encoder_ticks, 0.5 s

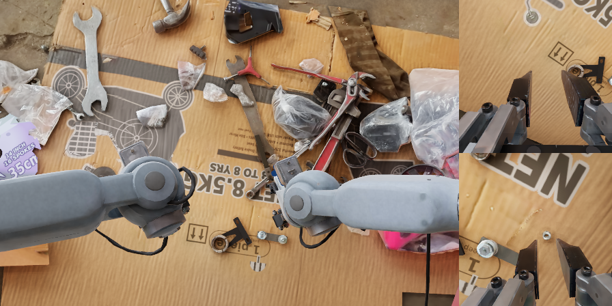R joints -10 65 -87 84 116 -24 42, 282 -78 30, 0 3 -100, 44 -90 -3, 19. L joints 19 -37 59 -119 -139 -12 -74, 248 167 200, 0 3 -100, 50 -87 -3, 28. Camera 126 42 1218, 24 2 -97, 6 -100 0
1939,2784,1055,3003,3364,1774,2530,19,2265,1633,2716,696,468,1909,1202,28

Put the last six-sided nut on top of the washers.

1941,2792,1044,2988,3359,1776,2510,20,2265,1633,2716,696,468,1909,1202,28
